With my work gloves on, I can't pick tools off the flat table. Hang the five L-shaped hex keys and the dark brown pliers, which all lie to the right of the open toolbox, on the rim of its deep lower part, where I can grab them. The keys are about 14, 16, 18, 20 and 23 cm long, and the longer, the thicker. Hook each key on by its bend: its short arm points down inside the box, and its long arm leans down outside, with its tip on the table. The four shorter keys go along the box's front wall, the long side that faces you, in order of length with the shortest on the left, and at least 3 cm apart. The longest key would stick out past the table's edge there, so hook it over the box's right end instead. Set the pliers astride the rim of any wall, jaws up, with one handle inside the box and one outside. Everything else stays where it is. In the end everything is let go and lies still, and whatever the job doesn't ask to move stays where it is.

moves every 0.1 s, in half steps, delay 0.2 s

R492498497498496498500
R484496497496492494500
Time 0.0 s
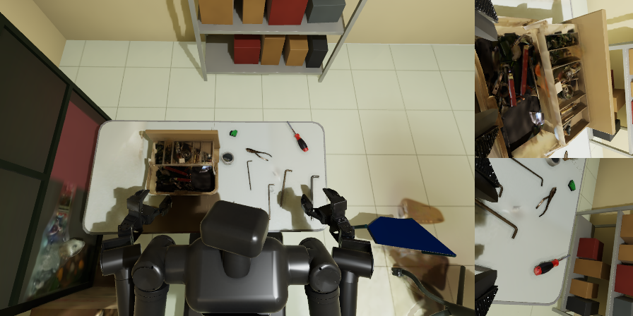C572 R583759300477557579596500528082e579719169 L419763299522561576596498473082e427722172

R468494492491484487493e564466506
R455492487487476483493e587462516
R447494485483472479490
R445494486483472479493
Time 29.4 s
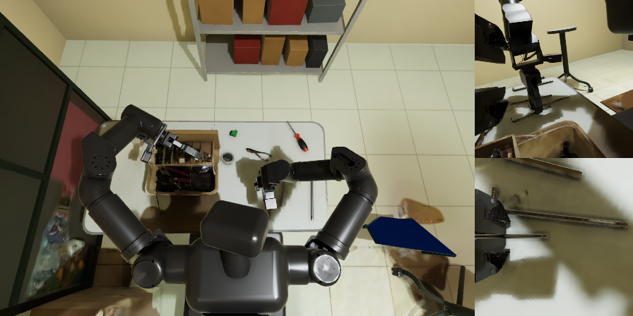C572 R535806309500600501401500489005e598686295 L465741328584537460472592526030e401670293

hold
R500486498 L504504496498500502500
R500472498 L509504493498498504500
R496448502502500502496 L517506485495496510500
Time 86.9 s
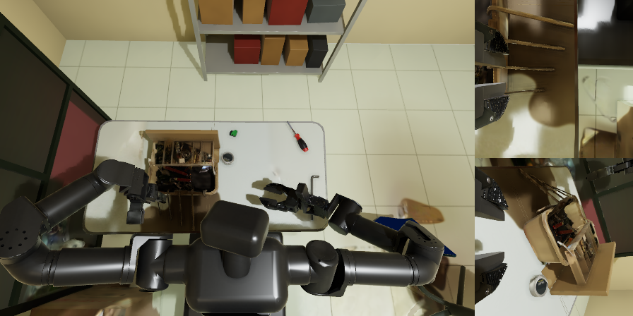C572 R531768296415543530542521588041e634685233 L417760286500600491400500500021e376650243

R556506500487514487500
R552506499487514489500
R562510500485518487500
R550510501489514489500
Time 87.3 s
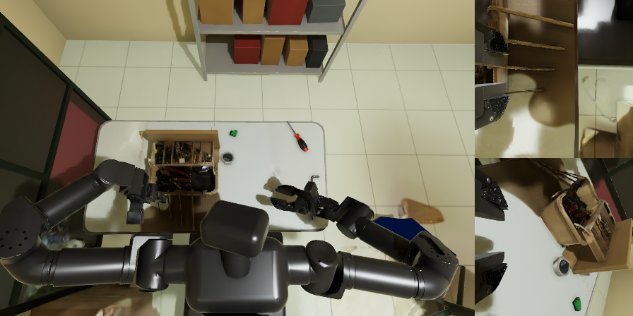C572 R543770296422554534553526581041e633677225 L417760286500600491400500500021e376650243

R550510501489514489500
R560516500483518485500
R546510503489514487500
R542508503489512489500
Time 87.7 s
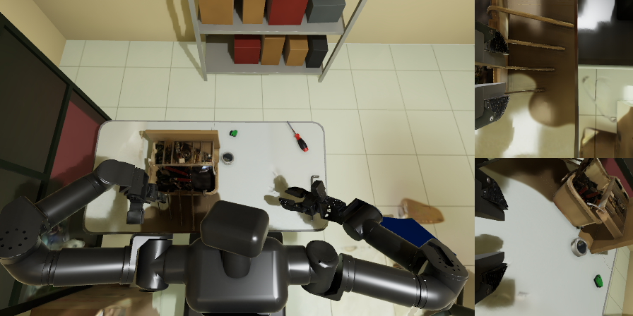C572 R555773295432564536565530570041e633673220 L417760286500600491400500500021e376650243

R558518500483518487500
R568522502481522483500
R566522504479524481500
R562520504479522481500e500510498
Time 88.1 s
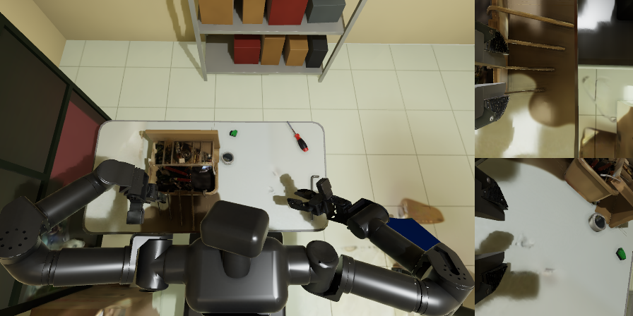C572 R566777295443574535575531558041e632670217 L417760286500600491400500500021e376650243

R558520504481520483500e502514504
R552520505481522483500
R550520503481522483500
R546518505481520483500
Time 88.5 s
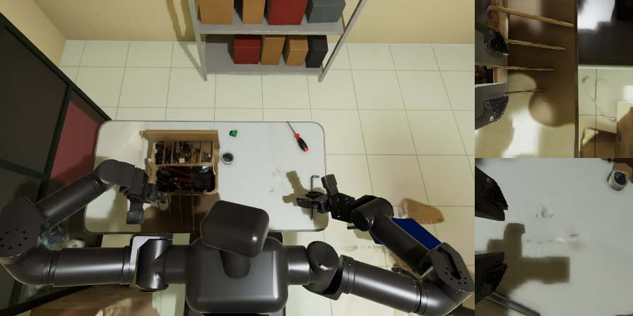C572 R579782294460586531588527539041e632672218 L417760286500600491400500500021e376650243

R544518505479522483500
R538516506481522483500
R534514506483520483500
R522508503489512489500
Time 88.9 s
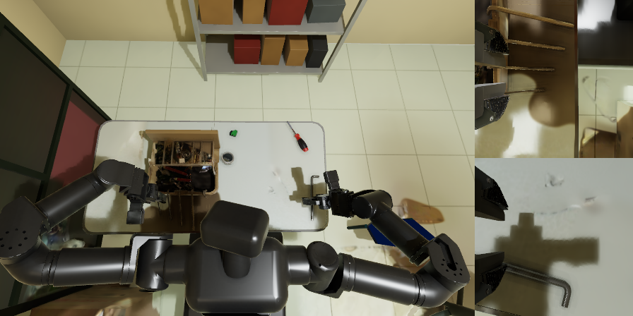C572 R588786294476595522596520520041e633675224 L417760286500600491400500500021e376650243

R518508505491510491500
R518508501487514489500
R516508503487512489500
R510506503492506493500
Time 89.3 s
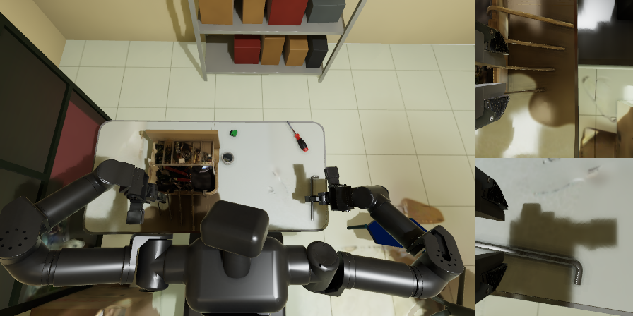C572 R593788294487598514599512507041e634678229 L417760286500600491400500500021e376650243

R508504503494508496500
R508504501492510493500
R508506503491510491500
R508506501490510493500
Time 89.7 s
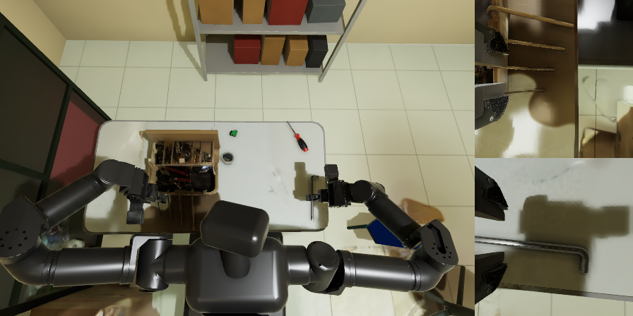C572 R596790294493599508600507500041e634680233 L417760286500600491400500500021e376650243

R506504502494506496500
R506502502496506496500
R504502500494508496500
R502502502496504498500
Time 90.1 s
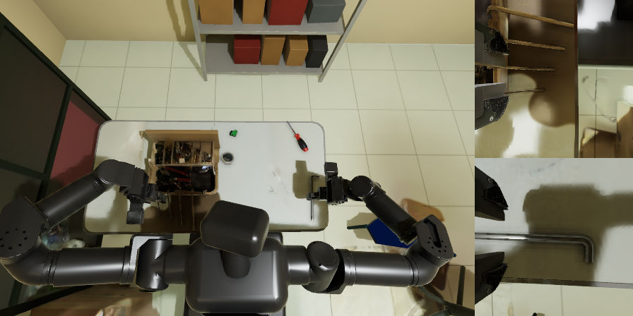C572 R597790294498600503600502493041e634682237 L417760286500600491400500500021e376650243

hold
hold
hold
hold
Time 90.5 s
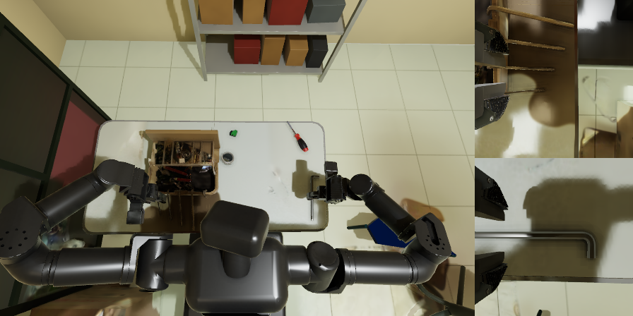C572 R598791294500600501600500491041e633683238 L417760286500600491400500500021e376650243

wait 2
R498510500500500500494
R498520502500500500494
R498542504498502500492
R498560504498502500494
R498558500498502500493
R500546498498502500495
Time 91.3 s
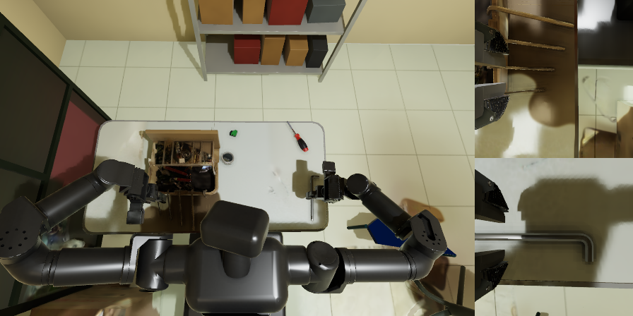C572 R597796295500600501600500491035e633686241 L417760286500600491400500500021e376650243

R500528498
R500516498
R502512498
R502510498
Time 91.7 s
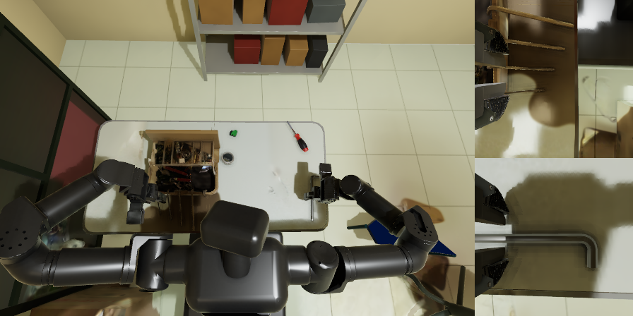C572 R597804295500600500600500490029e632689244 L417760286500600491400500500021e376650243

R500508498
R500504498
R500502498500500500471
R502502498500500500471
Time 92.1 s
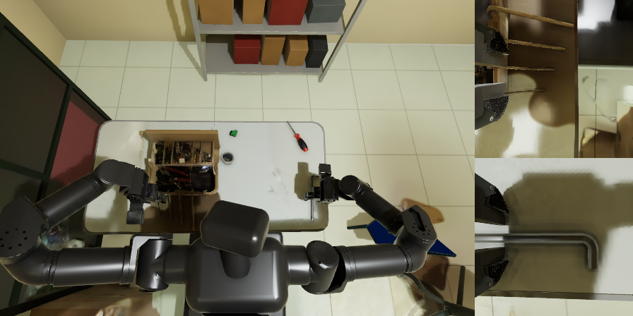C572 R597806295500600500600500490029e632690244 L417760286500600491400500500021e376650243

R502502498500500498480
R502502498500500498489
R502502498500500500489
R500502498500500500489
